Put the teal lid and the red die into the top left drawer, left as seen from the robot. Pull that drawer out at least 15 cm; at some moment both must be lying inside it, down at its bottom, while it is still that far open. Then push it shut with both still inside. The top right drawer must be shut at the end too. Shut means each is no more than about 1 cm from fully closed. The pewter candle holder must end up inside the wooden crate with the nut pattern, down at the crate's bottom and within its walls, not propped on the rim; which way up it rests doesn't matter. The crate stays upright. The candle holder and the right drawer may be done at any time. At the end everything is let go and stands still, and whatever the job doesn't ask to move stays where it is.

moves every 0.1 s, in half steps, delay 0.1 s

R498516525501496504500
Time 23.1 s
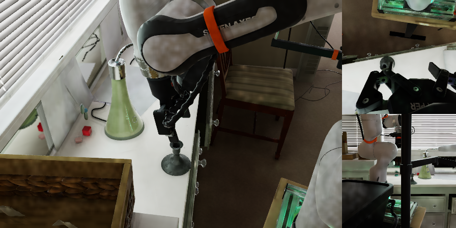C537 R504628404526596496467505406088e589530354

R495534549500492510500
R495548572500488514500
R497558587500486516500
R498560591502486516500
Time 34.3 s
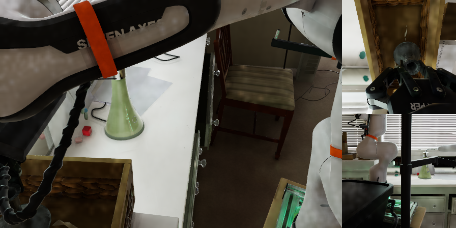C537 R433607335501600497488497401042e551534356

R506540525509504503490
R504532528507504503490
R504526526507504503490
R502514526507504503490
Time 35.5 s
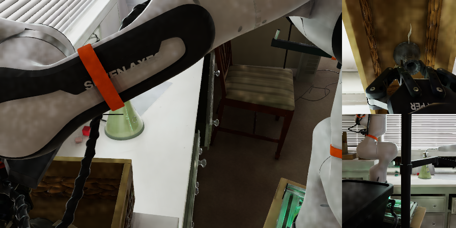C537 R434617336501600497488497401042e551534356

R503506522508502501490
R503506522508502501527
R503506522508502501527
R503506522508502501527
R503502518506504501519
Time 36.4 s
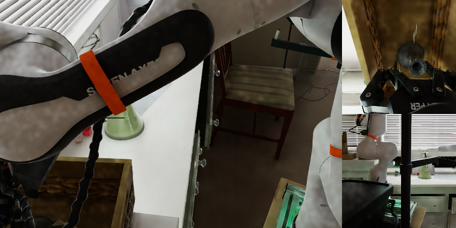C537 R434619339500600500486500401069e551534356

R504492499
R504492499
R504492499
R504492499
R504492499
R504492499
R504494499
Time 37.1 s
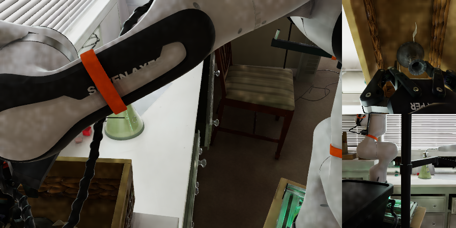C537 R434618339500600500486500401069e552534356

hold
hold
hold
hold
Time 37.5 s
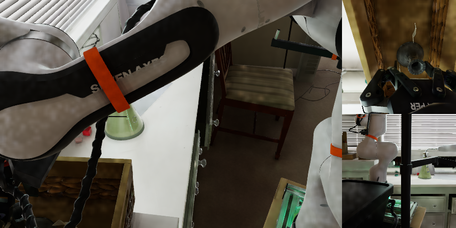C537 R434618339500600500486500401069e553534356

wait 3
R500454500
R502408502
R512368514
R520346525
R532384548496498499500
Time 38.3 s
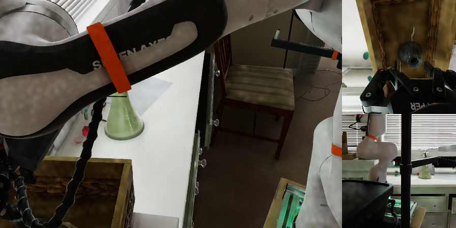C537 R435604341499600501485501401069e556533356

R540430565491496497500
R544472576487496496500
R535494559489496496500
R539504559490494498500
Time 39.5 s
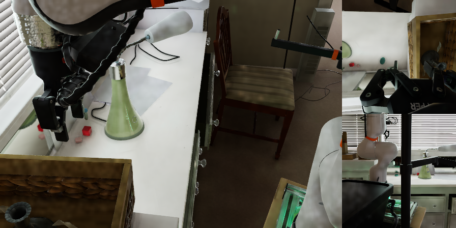C537 R453597372501600493484493402069e571530358

R537514555489494506500
R542518562487494506500
R532514550489496506500
R532520550491496507500
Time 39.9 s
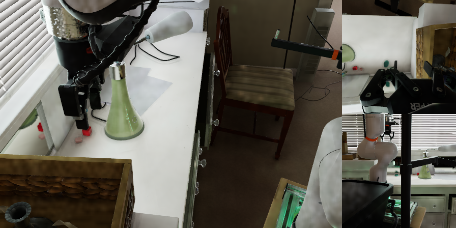C537 R459599382501599490484490402069e575529358

R534526551493496507500
R541534556493496507500
R531526544493496507500
R533532544493496509500
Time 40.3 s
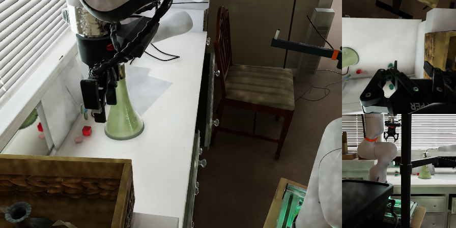C537 R465604391500599488484488402069e578529358

R535536543493496509500
R542544550493496509500
R532536540495496509500
R534538539495496509500
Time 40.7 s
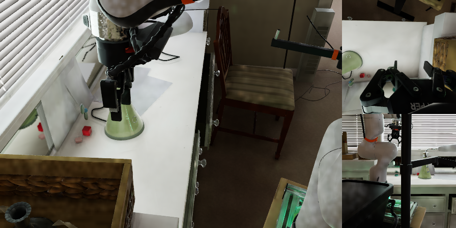C537 R472610398499599487484487402069e581529358

R537542541495496509500
R541548546495496509500
R532538540495496509500
R533538542497496509500
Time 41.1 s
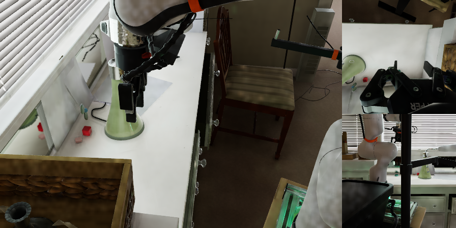C537 R478617405498599486484486402069e584529358

R535540543497496509500
R540546551497496509500
R533536542497496509500
R535538545499496508500
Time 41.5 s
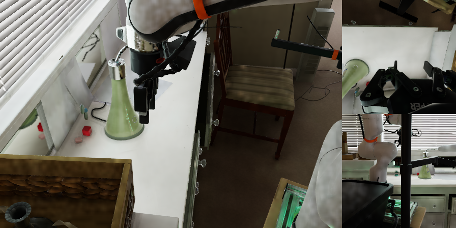C537 R484624412497599485484484403069e585529358

R536540547499496508500
R541548554499496508500
R533538545499496508500
R536540549499496506500
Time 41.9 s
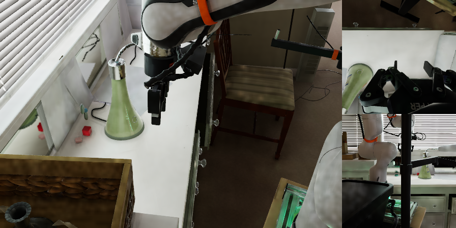C537 R491630418495599484484483403069e586529359

R534542551499496506500
R539550559501496506500
R530542550501496506500
R531546554501496504500
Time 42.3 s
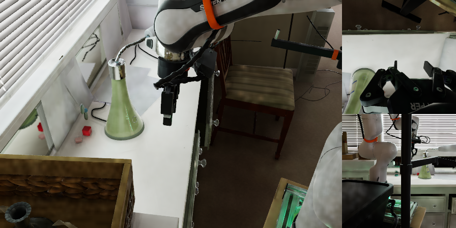C537 R498636425494598483484482403069e586529360

R533550558501494504500
R539556567501494504500
R531546556501496504500
R531548558
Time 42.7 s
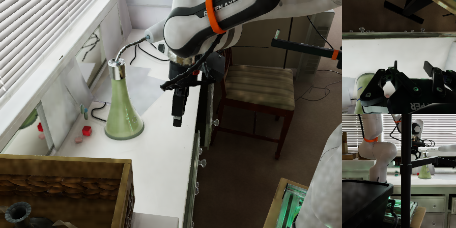C537 R504643432493598483484482403069e584530363

R531550560501496504500
R537556567499496506500
R529546556499496506500
R529548558499498506500
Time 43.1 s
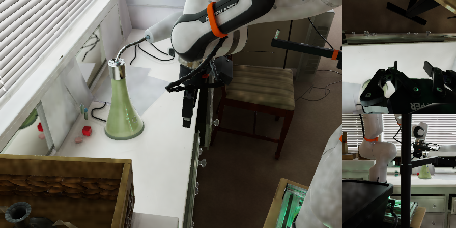C537 R511650439492598483485482403069e582530366

R529550560499498506500
R535556568499498506500
R527546559
R530548562
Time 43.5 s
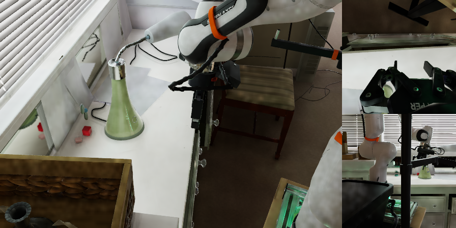C537 R517657445491598482485480403069e578530370

R528550566
R534554576
R527544569
R527550571501496504500
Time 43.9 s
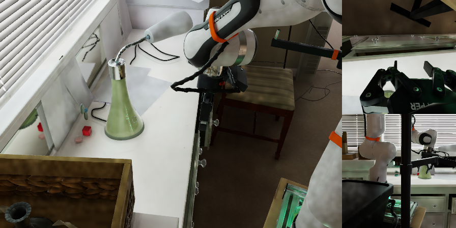C537 R523664451490598481485480403069e573531375

R527554573
R532564578
R525554569503498504500
R525562569
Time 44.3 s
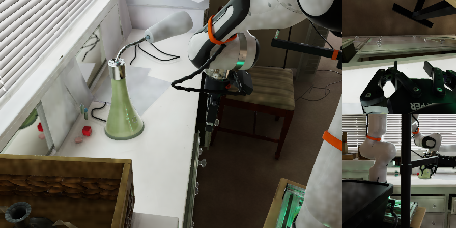C537 R529671458488597480485479403069e568534381

R522568567503498506500
R525576571501498506500
R520564562
R515572560503498510500
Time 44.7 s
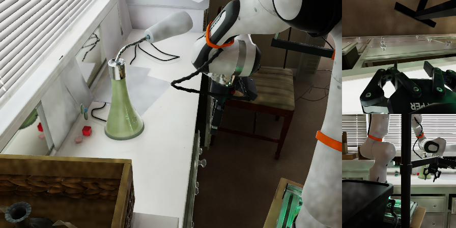C537 R533680463486597480485478404069e562538389

R507580560506498515500
R507590560507500521500
R508576553506500515500
R508582551506500515500
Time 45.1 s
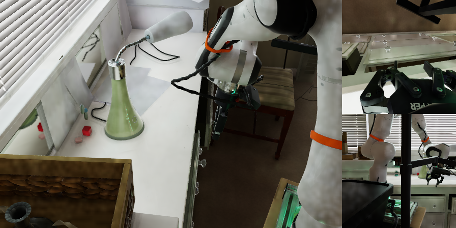C537 R536690467478596481485477404069e558543397

R499586549507500517500
R495596549507500521500
R498580543507500517500
R500586542508500515500
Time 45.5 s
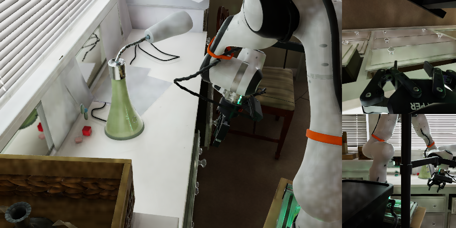C537 R536701470469593482485476404069e557549406

R496590543509500517500
R493596544509502519500
R496584541508500515500
R498580541508500513500
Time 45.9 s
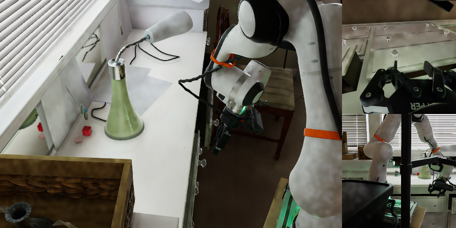C537 R536712472461591484485476404069e557557414

R498572539508500513500
R496564537508500513500
R495556535508500511500
R497548531507500509500
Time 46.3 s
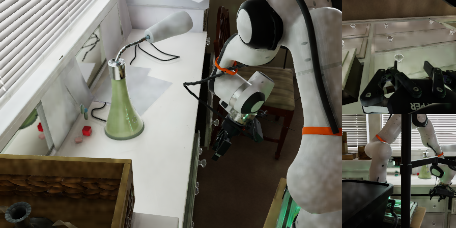C537 R536720473456589485486477404069e558563420

R494542529507500507500
R494536527507500507500
R496534527507498507500
R498534527507498507500
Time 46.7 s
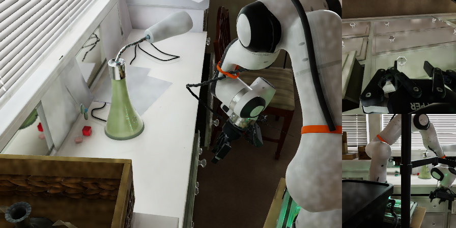C537 R536724474453587486485477404069e559567423

R498534525505498507500
R497528523505500505500
R495522521505500505500
R495516521505498503500
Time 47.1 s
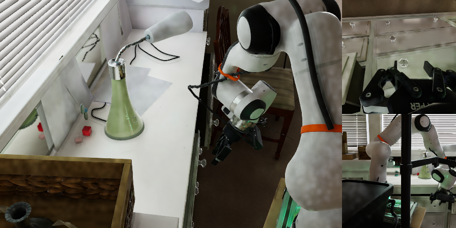C537 R537727475452587487485477404069e560569425

R495514519505498503500
R495512519505498503500
R496512517
R496512517
R496512517
R496512517
R496512517
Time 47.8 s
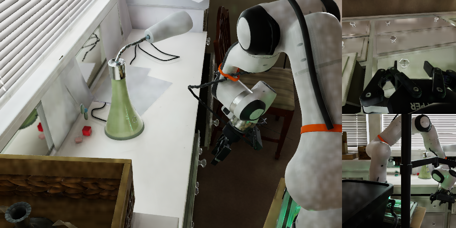C537 R536727476452587487486478404069e560570425

R498512514
R500510510
R499506506
hold
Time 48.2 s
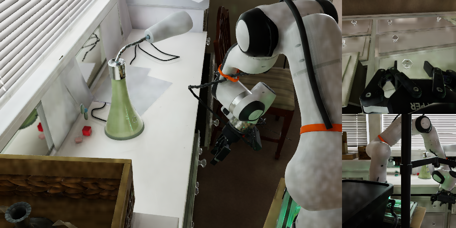C537 R536729477451587488486479403069e560571426

hold
R500494498
R500494498
R499494496
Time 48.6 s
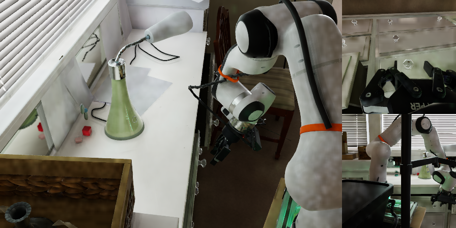C537 R536729478451586488486479403069e559573427

R502494498
R502494498
R502494498
R501494496
R501494496
R501494496
R501494496
R501494496
R485514496
R469532495
R459546494
R455554497
R468550501
R479542507503500493500
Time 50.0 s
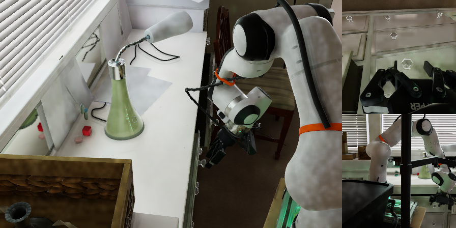C537 R530733476449585487487477404069e558575428

R491530509503500493500
R498520510505500493500
R500514510505500493500
R501512508503500493500
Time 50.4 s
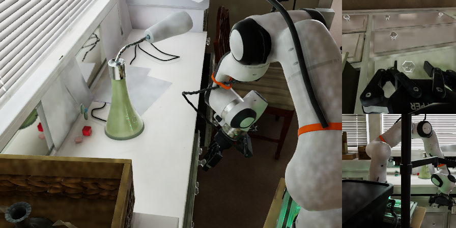C537 R528736476449585487487477403069e557578429

R499512506503500493460
R501512506503500493460
R501512504503500493460
R501512504503500493460
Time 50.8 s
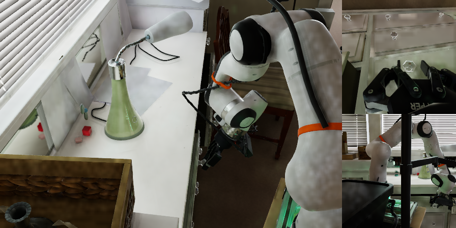C537 R528736477449585487487478403045e557578429

R501512504503500493460
R500512498501500496465
R500512498501500496465
R500512498501500496465
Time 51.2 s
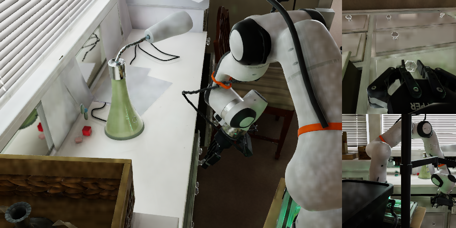C537 R529736477449585488487478403035e557578429

R500512498
R500512498
R500512498
R500512498
R529512493
R559510491
R565510490
R591510486
R613510483501500494490
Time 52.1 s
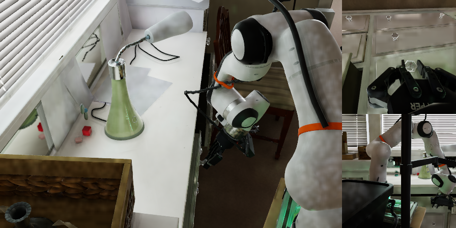C537 R532736477448585488487478403035e559578429

R603510484501500492490
R613508483501500492490
R617508482500500490490
R601508485500498490490
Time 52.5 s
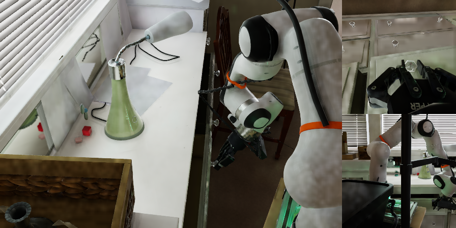C537 R543736475447584488487478403035e564577430

R603508484500498490490
R601508485500498490490
R597506485500498490490
R579506488500498490490
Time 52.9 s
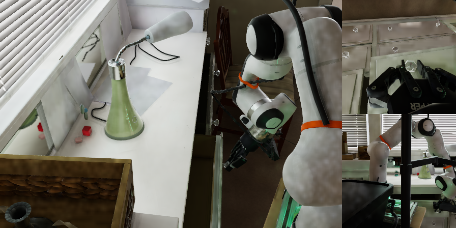C537 R554736474447584488487478403035e568576430

R573506489500498490490
R565506488500498490490
R561506489500498490490
R557506489498498490490
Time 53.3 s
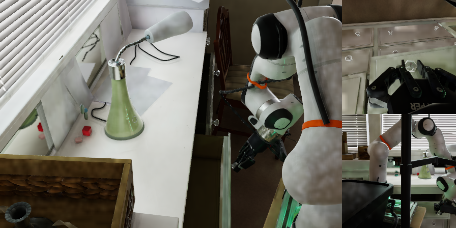C537 R560736473447584489487479403035e571576431

R555506490498498490490
R553506490498498490490
R553506490498498490490
R553506490498498490490
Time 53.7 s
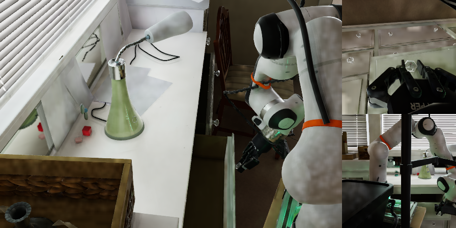C537 R563736472448584489487479403035e572576431

R549506490498498490490
R543506491499498492490
R537506492499498492490
R533506493499498492490
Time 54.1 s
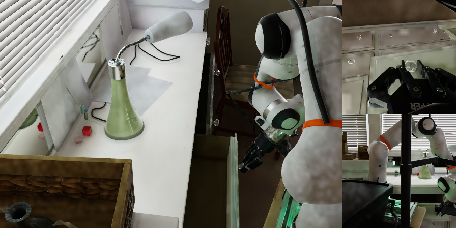C537 R566736472448584489487479403035e573576431

R529506493499498492490
R529506493499498492490
R529506493499498492490
R529506493499498492490
R529506493499498492490
R529506493499498492525
R529506493499498492525
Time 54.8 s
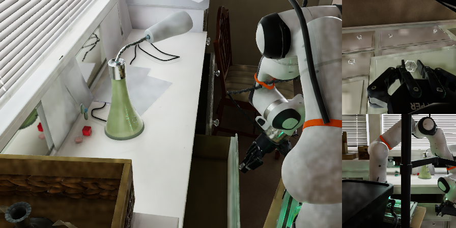C537 R566736472448584489487479403035e574576431

R529506493499498492525
R523506492499498492517
R513506494499498494508
R503504493
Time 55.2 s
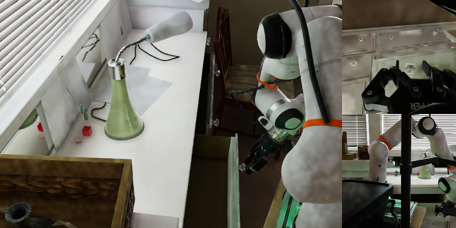C537 R570736472449585489486479403060e574576431

R499504494
R497504494
R497504494
R497504494
R497504494
R497502494
R498454498500496488500
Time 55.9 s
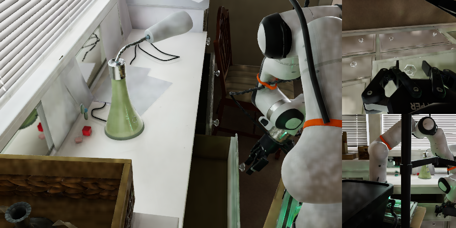C537 R570736472450586489486479403061e574575430

R500406500503496477500
R488360500502498475500
R473326494503502479500
R472356488502504488500
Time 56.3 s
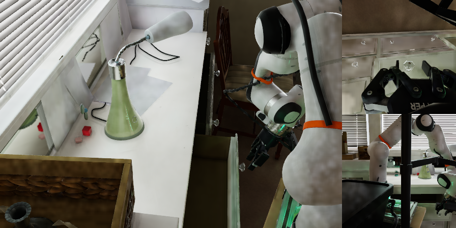C537 R570725474460591488488482402061e570567425

R464360475503508491500
R460362466501510492500
R442362462501510492500
R416356464501510492500
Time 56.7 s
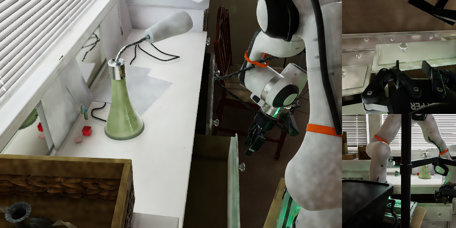C537 R565707472465593490486484402061e567552412

R393360464501512492500
R381368464501512492500
R379378462501512492500
R379386462501512492500
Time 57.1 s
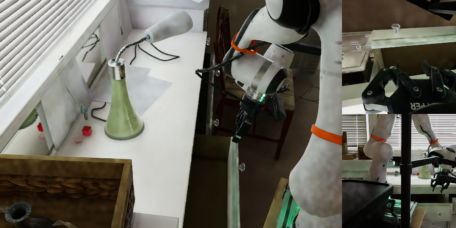C537 R548689470470595491482485403061e566541397

R393404464501512494500
R406420468501510496500
R417434470501510496500
R442454477502510498500
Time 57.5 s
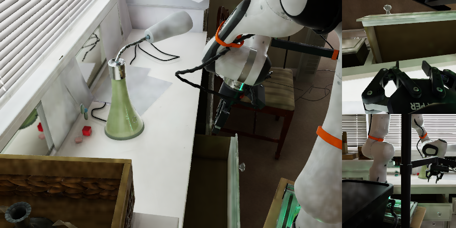C537 R531678466473596493479487403061e567536386

R440462475501508496500
R433466474499508496500
R421464472499508496500
R434468478500508498500
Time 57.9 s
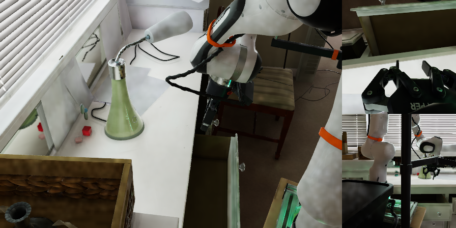C537 R522674463475597494477488404061e567534383

R428472479502508498500
R424474479501508496500
R413476477501508496500
R429478483499508496500
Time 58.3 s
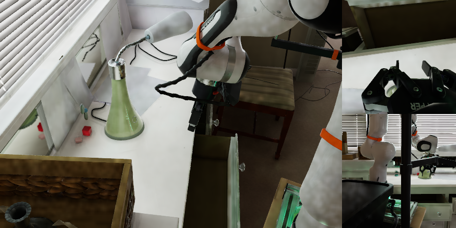C537 R511671460477597495475489404061e565534380

R425482483499508496500
R423486485499508496500
R412490483499508494500
R427494487499508496500
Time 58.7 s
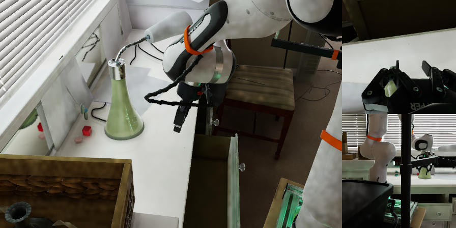C537 R500669456479598496473490404061e563534379

R423500485499508494500
R421502484499508494500
R410502481501508494500
R425502487499506494500
